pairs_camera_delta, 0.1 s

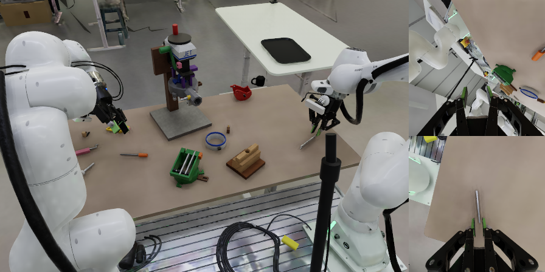R 459 -18 1209, -20 82 53, -61 -53 59, 21. L -274 -19 971, 58 79 -19, 29 2 96, 53. Camera 834, 0 -75 -66

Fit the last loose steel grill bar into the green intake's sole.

R: position x=+7 y=-1 z=+4 rotation rx=-0.4 ry=+0.0 rz=+0.6 | L: rotation rx=-0.1 ry=+0.0 rz=+0.0 grip=-1
